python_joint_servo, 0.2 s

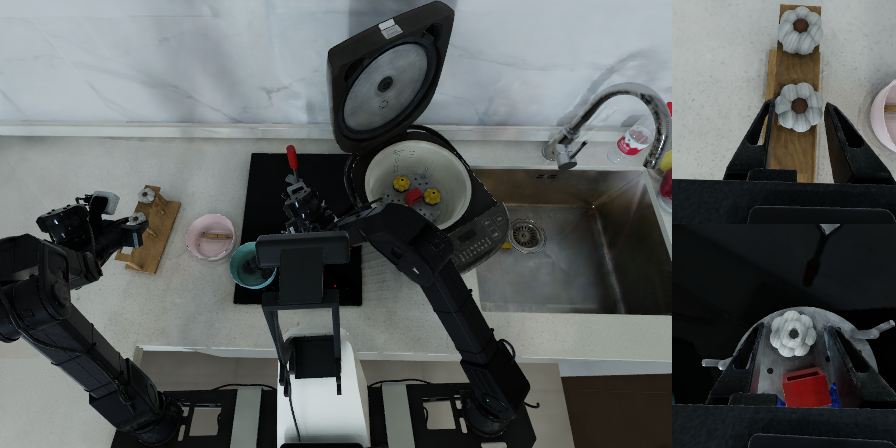R joints 47 130 -83 -13 -24 7, 410 35 244, 58 27 -76, 42 -91 0, 51. L joints 26 96 -35 -32 -29 19, 380 420 315, 71 -12 -69, -16 -99 0, 38. Camera 20 -43 1116, 39 0 -92, -3 -100 -1
right.servo_j([0.824, 2.275, -1.455, -0.222, -0.411, 0.122])
right.gripper.move(0.051)
left.servo_j([0.458, 1.670, -0.608, -0.552, -0.510, 0.326])
left.gripper.move(0.038)

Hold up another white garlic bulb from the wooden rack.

right.servo_j([0.857, 2.197, -1.435, -0.170, -0.433, 0.144])
left.servo_j([0.457, 1.665, -0.615, -0.542, -0.516, 0.333])
left.gripper.move(0.000)
